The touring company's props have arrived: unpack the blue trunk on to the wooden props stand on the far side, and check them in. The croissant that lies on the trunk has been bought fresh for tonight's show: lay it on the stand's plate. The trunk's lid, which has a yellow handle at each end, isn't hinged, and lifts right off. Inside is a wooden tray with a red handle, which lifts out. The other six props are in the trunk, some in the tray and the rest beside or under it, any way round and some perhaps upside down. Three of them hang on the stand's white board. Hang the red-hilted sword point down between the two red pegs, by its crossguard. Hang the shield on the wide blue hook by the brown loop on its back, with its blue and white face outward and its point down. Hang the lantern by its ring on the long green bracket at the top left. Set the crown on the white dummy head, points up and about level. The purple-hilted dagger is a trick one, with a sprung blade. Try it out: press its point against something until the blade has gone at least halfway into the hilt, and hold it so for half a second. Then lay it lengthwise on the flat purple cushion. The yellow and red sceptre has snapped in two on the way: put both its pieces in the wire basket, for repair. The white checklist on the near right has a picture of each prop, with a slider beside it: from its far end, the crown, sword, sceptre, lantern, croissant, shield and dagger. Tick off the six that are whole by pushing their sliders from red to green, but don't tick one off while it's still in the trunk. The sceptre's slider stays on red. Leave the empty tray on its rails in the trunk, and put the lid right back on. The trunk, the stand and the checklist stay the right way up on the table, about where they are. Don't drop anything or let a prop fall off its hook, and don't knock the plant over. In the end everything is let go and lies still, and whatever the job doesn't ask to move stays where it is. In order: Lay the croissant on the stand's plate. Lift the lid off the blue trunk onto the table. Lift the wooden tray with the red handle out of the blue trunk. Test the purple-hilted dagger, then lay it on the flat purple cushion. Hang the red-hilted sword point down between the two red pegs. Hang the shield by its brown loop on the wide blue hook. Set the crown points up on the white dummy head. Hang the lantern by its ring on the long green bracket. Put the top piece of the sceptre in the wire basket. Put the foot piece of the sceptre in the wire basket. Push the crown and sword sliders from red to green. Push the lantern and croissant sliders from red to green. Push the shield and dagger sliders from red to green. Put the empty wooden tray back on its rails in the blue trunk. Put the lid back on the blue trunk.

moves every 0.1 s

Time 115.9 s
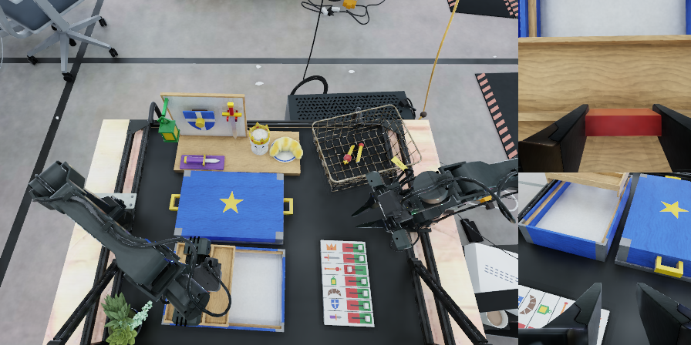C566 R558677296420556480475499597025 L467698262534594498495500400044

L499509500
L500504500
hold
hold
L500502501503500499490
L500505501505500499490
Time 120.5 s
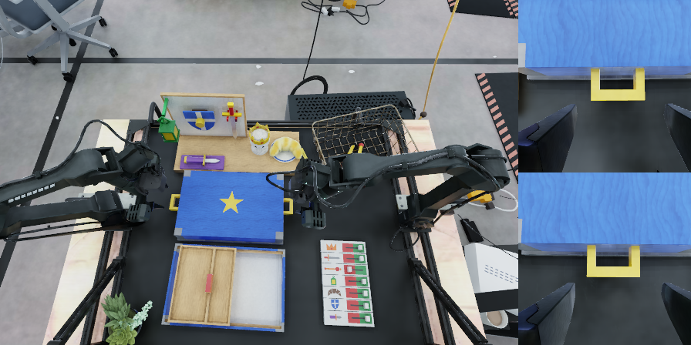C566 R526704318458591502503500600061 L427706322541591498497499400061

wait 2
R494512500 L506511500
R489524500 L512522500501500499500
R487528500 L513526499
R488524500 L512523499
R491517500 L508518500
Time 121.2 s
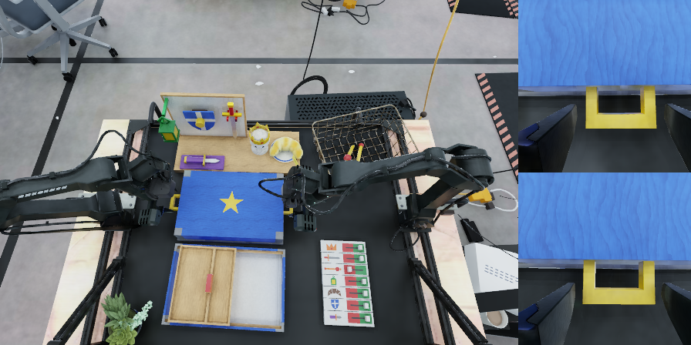C566 R522714318458591501503500600061 L432714321544590500497501400061

R494514501 L506513500
R497506500500500500460 L502506500500500500460
R500503500500500500460 L501501500500500499460
R500500500500500500460 L500500500500500500460
R500500500500500500460 L500500500500500500460
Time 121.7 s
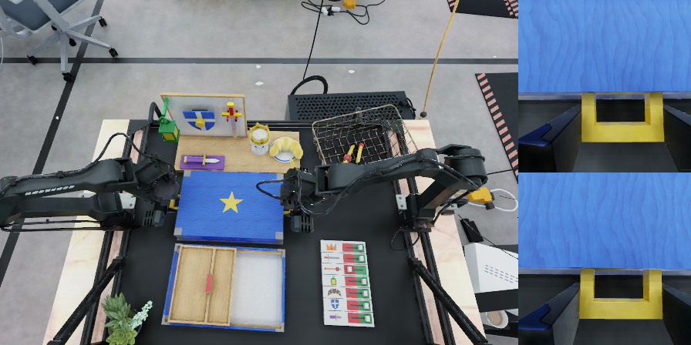C566 R520717318458591501503500600050 L433718321542591499497500400050

R500500500500500500460 L500500500500500500460
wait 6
R500490500 L500490500
R501481500 L500481500
R500464500 L501463501
R501454500 L499454500
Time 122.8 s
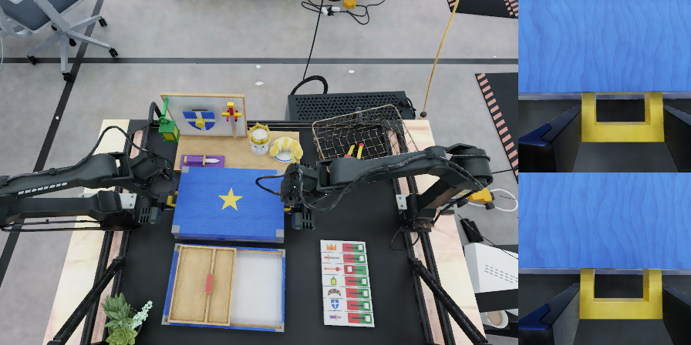C566 R520710318458591502503500600050 L434711321542591499497500400050

R501446498 L500447499
R502447497 L500447497
R502457487 L500457487
R501467478 L500468478
R500482461499501500490 L500482461499500500490
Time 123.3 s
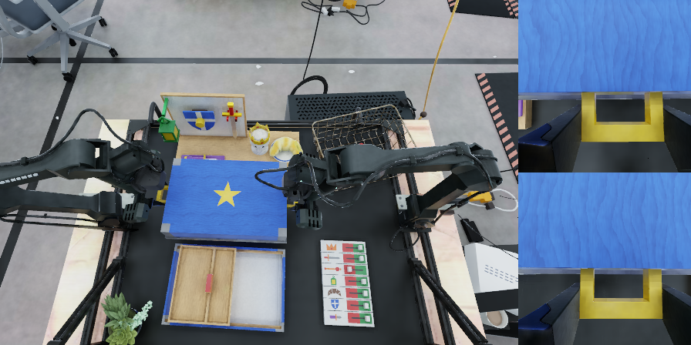C566 R521687311458591502503499600050 L434687315542591499497501400050

R498490448 L499490449
R498497437 L498497438498500500490
R498498433498500501490 L498498434
R498498431 L499499432
R498498431499500500490 L499499432499500499490
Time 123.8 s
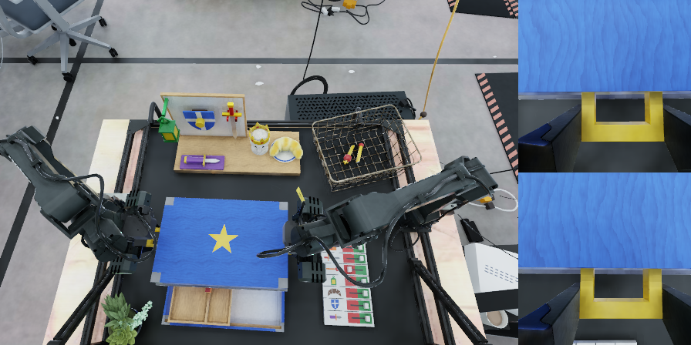C566 R520686283458591501503500600050 L433686287542591498496500400050

R499497438 L499499440
R499498445499501500490 L499499447
R499502462 L499503463
R499506475 L499507475
R499518489 L500518488
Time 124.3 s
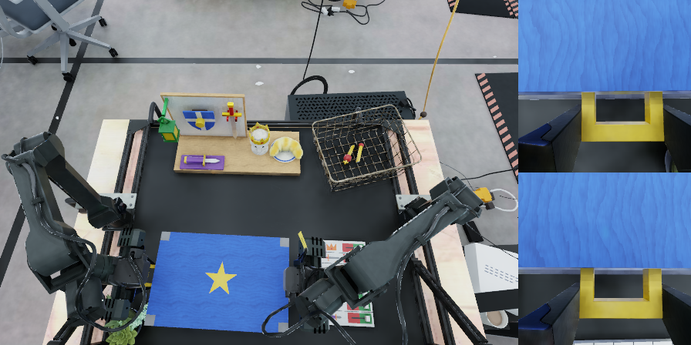C566 R520688259458591502504499600050 L433688264542591499495501400050

R498527496 L500526495
R499530499 L500530499
R499526499 L500527500
R499514499 L500515500
R500504499 L500505500
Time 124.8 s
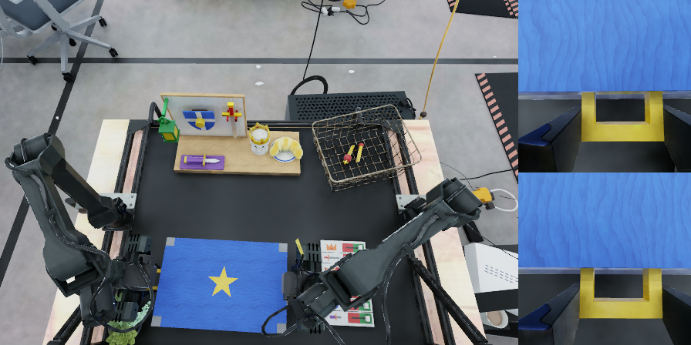C566 R520699259458591502504499600050 L433699263542591499495501400050

hold
hold
R499504498 L501505499
R499510498 L501510498499501500490
R500511498 L500510499
R499508499 L500508500
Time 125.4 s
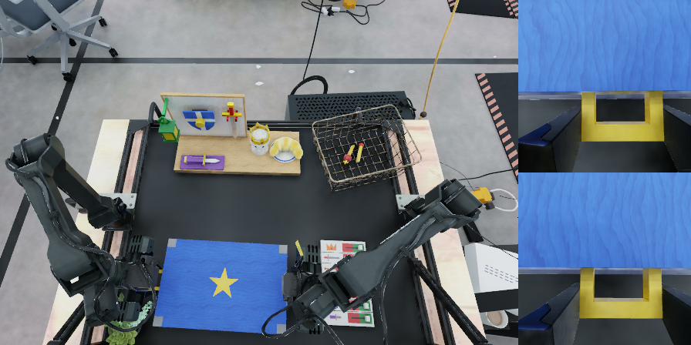C566 R520702258458591502505500600050 L433702263542591498495500400050

R499506499 L500507500
R499507499 L500507500
R500505499 L500504500
hold
hold
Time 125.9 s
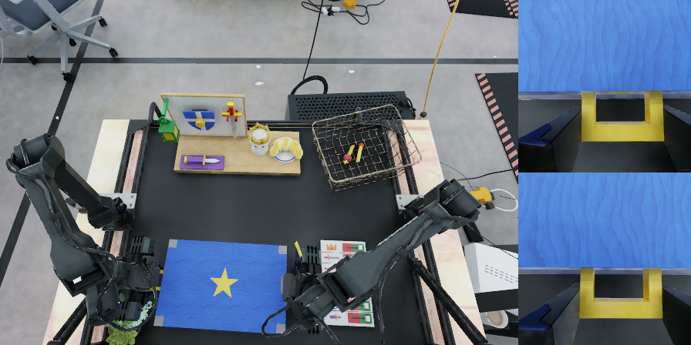C566 R520704258458591502505500600050 L433704263542591498495500400050

hold
R499501500499500500514 L500500499500500500514
R499501500499500500511 L500500499500500500512
R505490500500500500510 L495489500500500500510
R511479500 L490480502
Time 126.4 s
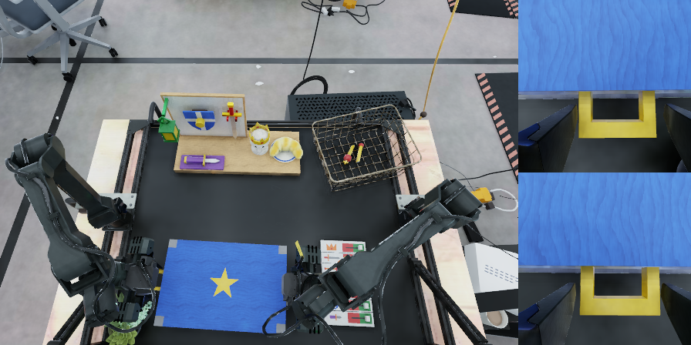C566 R521702258458591502504500600060 L432702263542591497495499400061

R514464500 L487465502
R515454500 L486455502
R510457500 L491458501
R504465501 L497466501
R501483501 L501482501
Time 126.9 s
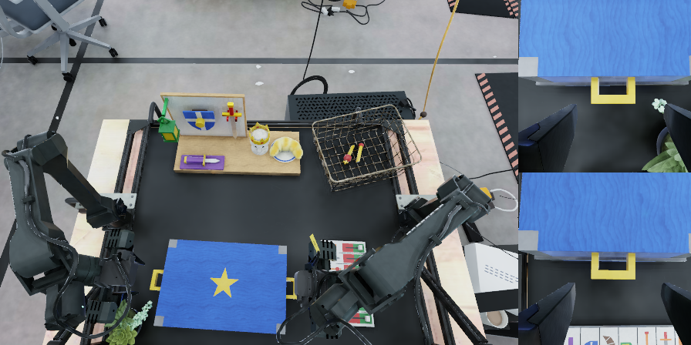C566 R525683258457590502504500600060 L428684263542591497495499400061

R500495500 L501494501
hold
hold
hold
hold
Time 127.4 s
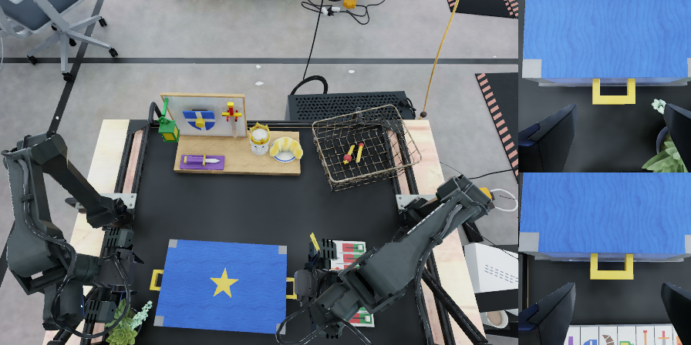C566 R525683258457590502504500600060 L428683263542591498495499400061

hold
hold
hold
hold
hold
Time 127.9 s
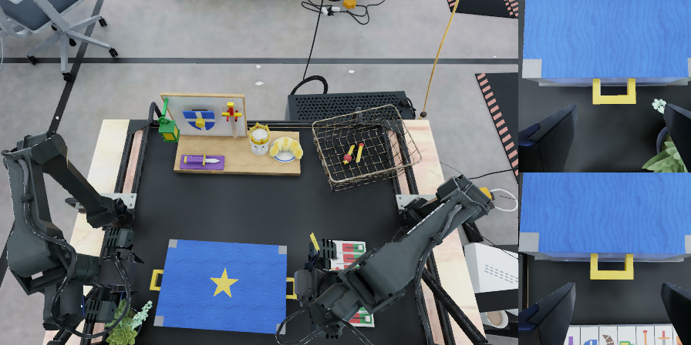C566 R525683258457590502504500600060 L428683263542591498495500400061

hold
hold
hold
hold
hold
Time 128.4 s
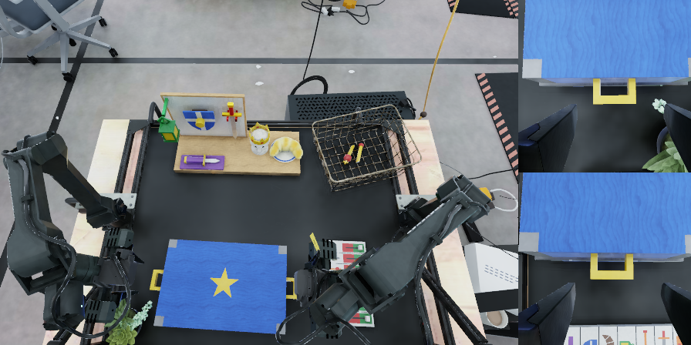C566 R525683258458591502504500600060 L428683263542591498495500400061

done
